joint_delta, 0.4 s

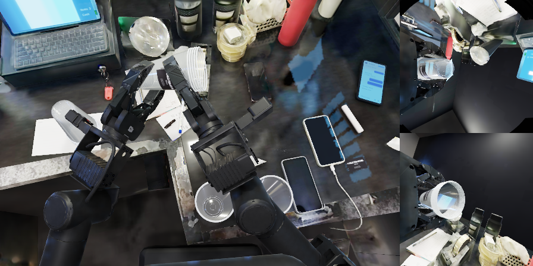R joints -7 -12 40 -124 -77 -9 -28, 500 67 257, 88 47 6, 20 -25 -95, 77. L joints 10 20 -5 -128 126 10 15, 497 113 243, 87 -48 13, 0 26 96, 65. Camera 154 10 747, 37 0 -93, 1 -100 0

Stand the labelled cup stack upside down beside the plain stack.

R494493505499496497496490 L495512490500501488493484
